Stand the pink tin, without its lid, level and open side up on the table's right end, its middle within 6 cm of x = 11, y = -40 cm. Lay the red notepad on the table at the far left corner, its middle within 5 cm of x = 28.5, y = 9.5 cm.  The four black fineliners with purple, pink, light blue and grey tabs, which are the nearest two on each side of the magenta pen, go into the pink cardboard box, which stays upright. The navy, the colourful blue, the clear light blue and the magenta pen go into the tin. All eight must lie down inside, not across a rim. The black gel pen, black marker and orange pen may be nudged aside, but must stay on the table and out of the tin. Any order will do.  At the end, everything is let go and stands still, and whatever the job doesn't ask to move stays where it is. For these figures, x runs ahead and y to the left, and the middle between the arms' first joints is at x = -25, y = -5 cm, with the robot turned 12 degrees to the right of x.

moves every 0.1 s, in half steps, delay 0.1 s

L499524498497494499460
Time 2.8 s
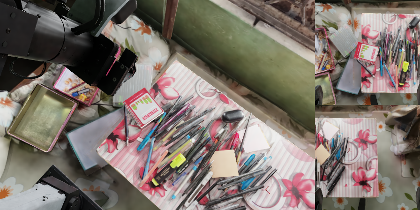C571 R584595219528589536578501437098 L477594306530588536578499438098

L497548499496490500460
L495570499494484501460
L496568500495480499460
L499564505498476497468
L500564507500476496488
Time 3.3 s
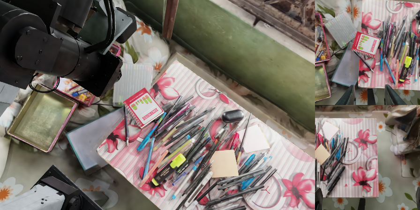C571 R584595219528589536578501437098 L475608305525592531582497443025

L501568509500474496500
L501568509501474497500
L501566509501474497500
L502566511501474497500
L499566510500474496500
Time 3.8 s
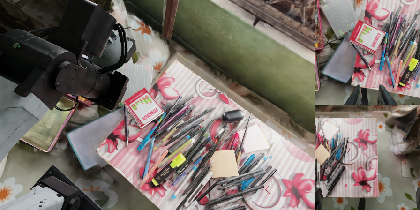C571 R584595219528589536578501437098 L474625303519594527589495456019

L500568512500474496500
L501570509500474496500
L502570511500474496500
L502574511499474498500
L502576511497474499500
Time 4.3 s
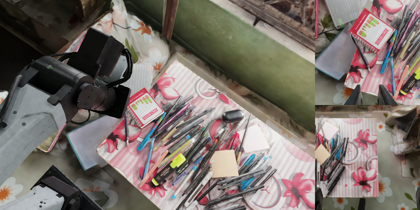C571 R584595219528589536578501437098 L473642302515596525595493469019

L502580511497474499500
L500578512496472498500
L500578512496472498500
L500578512496474498500
L500580512497474499500
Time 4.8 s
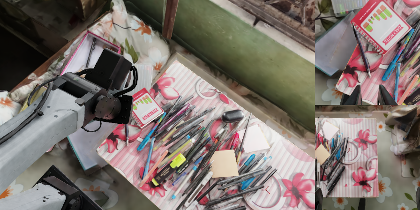C571 R584595219528589536578501437098 L472659302510597520598493484019

L499580510496474500500
L497578511497474499500
L500570512497476499500
L499552510500480500500
L500542512502482499500
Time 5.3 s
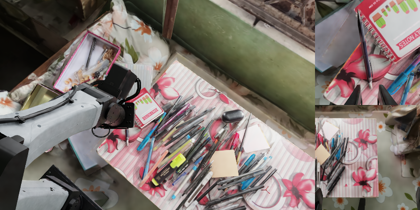C571 R584595219528589536578501437098 L471675301507599515600494498019

L498536508502484499500
L496536505500486500500
L496532500498488501500
L496526500498490501500
L496522500497492502500
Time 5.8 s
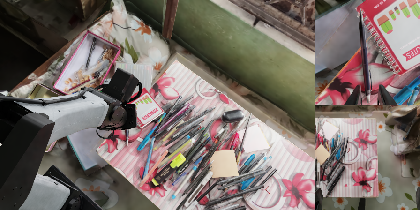C571 R584595219528589536578501437098 L472682302506599516600493505019

L494522497498492504500
L493522495498492504500
L493522495497492502500
L491516496497494502500
L493512495498496504500
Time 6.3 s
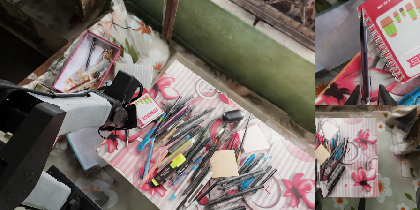C571 R584595219528589536578501437098 L472685303506599516599493508019

L494506494
L493506492498496504500
L490506492496496505500
L490506492496496505500
L490506492495498503500
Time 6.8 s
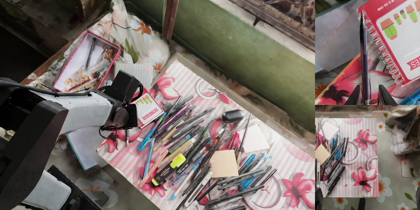C571 R584595219528589536578501437098 L472686303506599516599492509019

L492504491
L495504491
L497502495
L498502497
hold
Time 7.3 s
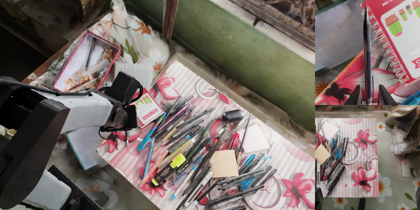C571 R584595219528589536578501437098 L471687302505599514599494509019

hold
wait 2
L501510509497500502500
L499518519493500504500
L500526521491500505500
L506522522495500503500
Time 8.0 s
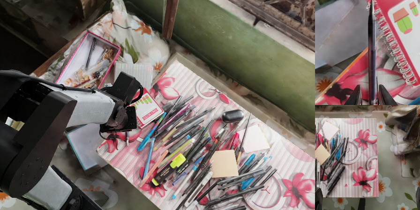C571 R584595219528589536578501437098 L470689302502599510599497511019

L507516517497502502500
L506514515497502502500
L507512517
L507512517498502501500
L505508513
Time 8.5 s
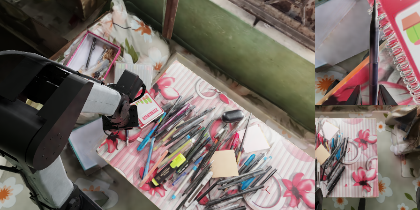C571 R584595219528589536578501437098 L470694302500600505599500511019

L506506515
L505506513500502500500
L506504515
L506500515
L506496515
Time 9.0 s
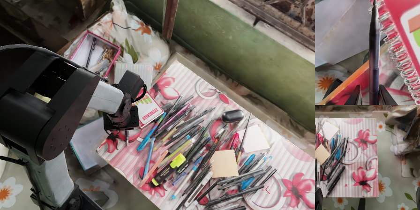C571 R584595219528589536578501437098 L470696303498600502599501511019

L504496511
L504496511503502498495
L504496511502502499495
L504496511502502499495
L505498509502502499495
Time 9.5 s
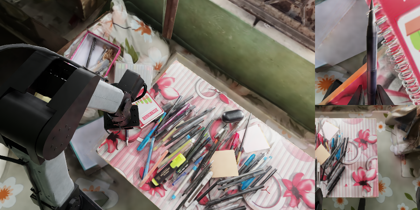C571 R584595219528589536578501437098 L471696304499600503599501511014

L501500502500502500495
L498502497500500500495
L498502497500500500495
L498502497500500500495
L500502496500500500495
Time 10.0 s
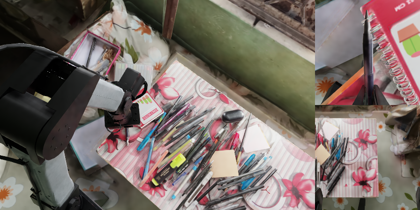C571 R584595219528589536578501437098 L471696305499600504599500510008

L500502496500500500495
L500502496500500500508
L500502496
L500502496
L499502494
L499502494
L499502494
L499502494
L499502494
L499476494507500496500
L500448496517500493500
L497416499525500488500
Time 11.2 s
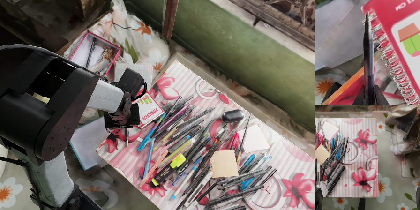C571 R584595219528589536578501437098 L471695304500600505599500510008

L500394516533502485500
L482404520520506495500
L456426512502510508500
L429464502488516519500
L419484504485520522500
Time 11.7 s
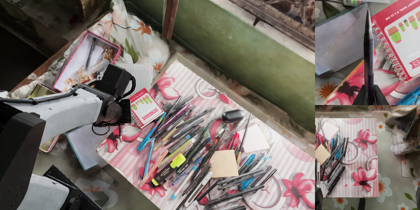C571 R584595219528589536578501437098 L466680305504599516600495508008

L417498505491524519500
L419510508496526516500
L422520509502528515500
L423528508504530514500
L425532511507530512500
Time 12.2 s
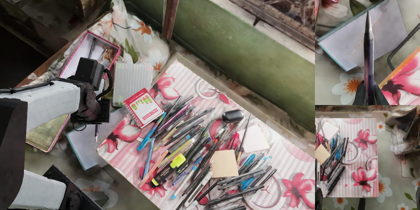C571 R584595219528589536578501437098 L450682305495599510600505499008

L427532522511530510500
L427532526515530510500
L427532529517530509500
L428532531517530509500
L428532535519530509500
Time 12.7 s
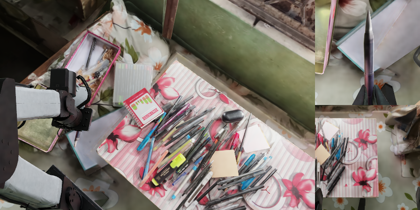C571 R584595219528589536578501437098 L434690303492599511599510486008

L429530537519530509500
L429530537519530509500
L428528540520530507500
L430528539520532507500
L429528541521532508500
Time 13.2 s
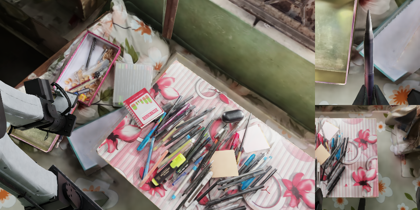C571 R584595219528589536578501437098 L418699304489598516596515475008

L428526547521532508500
L424526552524532509500
L422524553524530509500
L428532551521530508500
L436540549517528506500
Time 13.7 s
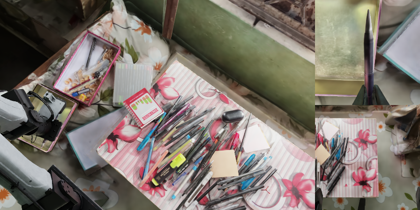C571 R584595219528589536578501437098 L404708305488597523591520464008

L450552550515524503500
L463554547512518500500
L479538540511514498500
L487532538508510498500
L491528536508506498500
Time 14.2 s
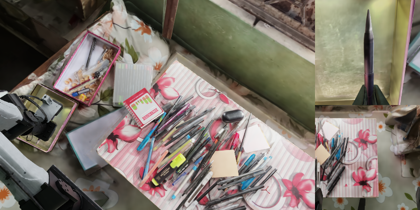C571 R584595219528589536578501437098 L396719309490596525587521455008

L491532533507504496500
L497528527506502494500
L500518523506502494500
L500514523507502496500
L500512523505502497500
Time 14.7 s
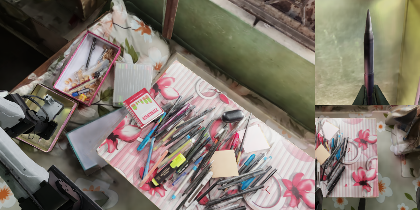C571 R584595219528589536578501437098 L395725311491596525586520454008

L501516522504502495500
L501516522504502495500
L502516520504502495500
L505512516504502495500
L506506515504502495500
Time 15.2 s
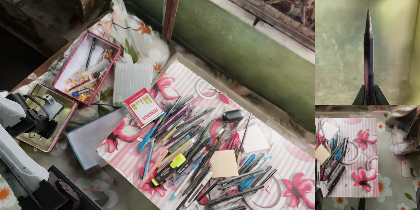C571 R584595219528589536578501437098 L394729313491597525586520454008

L506502515504502495500
L506500518504502495500
L505500516504502495500
L508500514504502495516
L508500509504500495516
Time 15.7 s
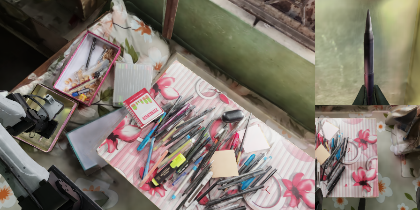C571 R584595219528589536578501437098 L393729314492596525587519454011

L507500505502500496510
L504500502
hold
hold
hold
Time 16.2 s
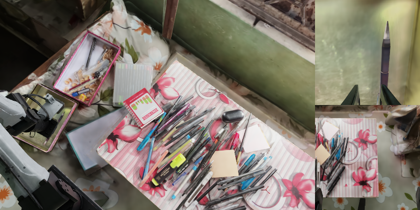C571 R584595219528589536578501437098 L394729314493596526587519454023

hold
hold
hold
hold
hold
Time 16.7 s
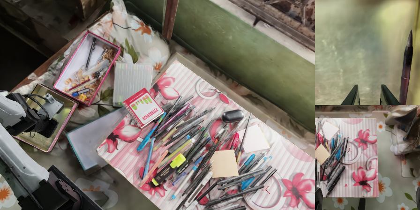C571 R584595219528589536578501437098 L394729314494596526587518454023

L502474496502500499533
L504448491503498501533
L505412485504498500517
L499378494508496502500
L501370506510494497500
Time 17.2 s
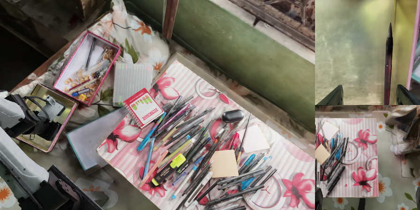C571 R584595219528589536578501437098 L397723311495597525587516454056

L513378502505492488500
L534404494495488475500
L552422486486484464500
L565440488480482454500
L567444496479482452500
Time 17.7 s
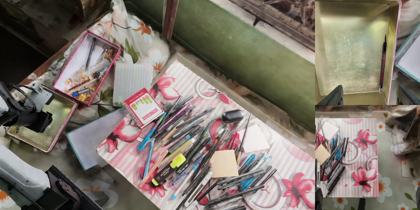C571 R584595219528589536578501437098 L399703312502597526591509460056

L570446501478482450500
L572446500478482450500
L572446500478480450500
L572446500480480449500
L574452500479480448500
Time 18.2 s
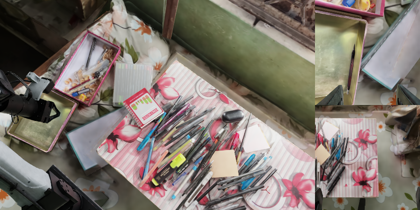C571 R584595219528589536578501437098 L409696315526595516593479471056

L578456498478480446500
L582464498475480445500
L586470496475482445500
L585472499475482445500
L582472501475480445500
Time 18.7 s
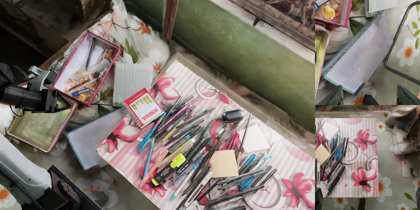C571 R584595219528589536578501437098 L421690318551585510586450486056

L581476504476480447500
L582478505476480447500
L584482509478480446500
L583484511478480446500
L584488513478478446500
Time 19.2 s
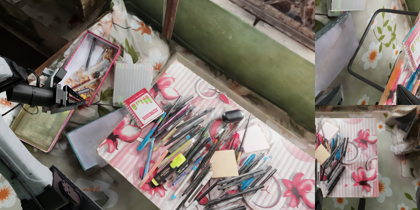C571 R584595219528589536578501437098 L435690319573568506568426503056

L584490513479478448500
L585494515480478449500
L582498517483480455500
L558496517489484465500
L548498514494486474500
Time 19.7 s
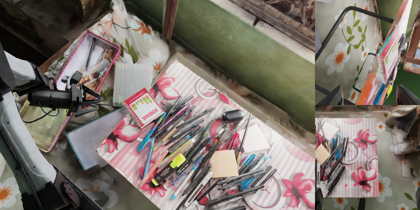C571 R584595219528589536578501437098 L451692321589546507544412521056

L539498512494488478500
L537502508496490481500
L537504504494492482500
L531502501496494486500
L523502500497494488500
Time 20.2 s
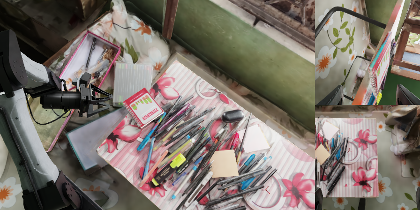C571 R584595219528589536578501437098 L458694323592537510533409525056

L521502500497494490500
L520502498497496490500
L521504497498496492500
L521504497498498492500
L516500495498498492500
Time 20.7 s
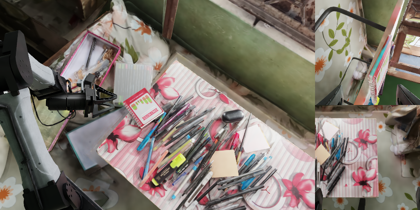C571 R584595219528589536578501437098 L461696323593534512530409527056

L510498497499498494500
L505496497
L504494495
L506494494
L505492493
